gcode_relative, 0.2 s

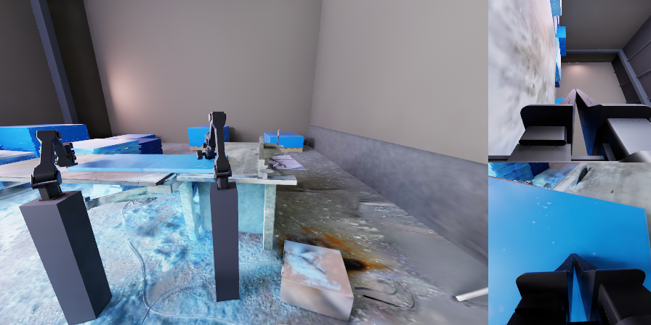R 443 -303 42, 72 17 -68, 23 -97 0, 0. L 557 709 95, 85 53 5, -4 -4 100, 0. Camera -842 -387 378, 95 -14 -28, -15 -99 0

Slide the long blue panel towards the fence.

T1 G91 G1 X-0.9 Y-2.5 Z-1.2 A0.1 B-0.1 C-0.1 S0.0
T2 G91 G1 X-0.2 Y-2.9 Z-0.8 A-0.4 B0.5 C-0.2 S0.0
